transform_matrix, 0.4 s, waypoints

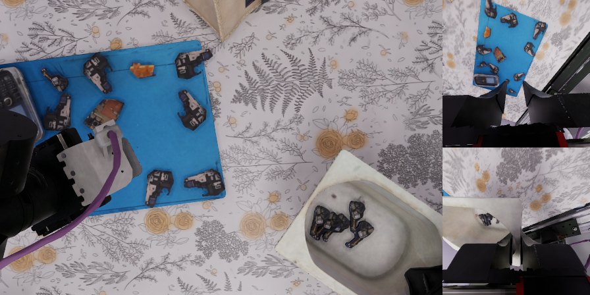R 135 -271 131, 41 1 -91, -55 -79 -26, 12. L 266 175 170, 24 -39 -89, -89 -45 -4, 37. Camera 307 1 849, -1 -1 -100, 0 -100 1
right matrix: 0.726 -0.549 0.414 0.135 -0.607 -0.795 0.010 -0.271 0.324 -0.258 -0.910 0.131; gripper: 0.012
left matrix: 0.387 -0.890 0.239 0.266 -0.799 -0.454 -0.394 0.175 0.460 -0.038 -0.887 0.170; gripper: 0.037

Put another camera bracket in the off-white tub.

right matrix: 0.725 -0.550 0.414 0.135 -0.608 -0.794 0.010 -0.271 0.324 -0.259 -0.910 0.131; gripper: 0.000
left matrix: -0.025 -0.994 0.108 0.275 -0.920 -0.020 -0.392 0.257 0.392 -0.109 -0.913 0.079; gripper: 0.038
